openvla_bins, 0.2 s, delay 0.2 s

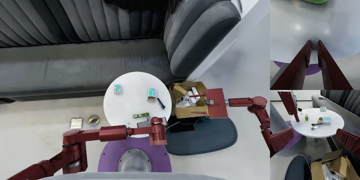R 352 87 714, -88 10 47, 8 -93 36, 92. L 93 240 776, 0 36 93, 98 -20 8, 11. Base. Head 0 69. Camera 824, 0 -36 -93

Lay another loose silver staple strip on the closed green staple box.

128 128 128 128 128 128 255 117 106 114 127 130 132 16 128 128 128 128 128
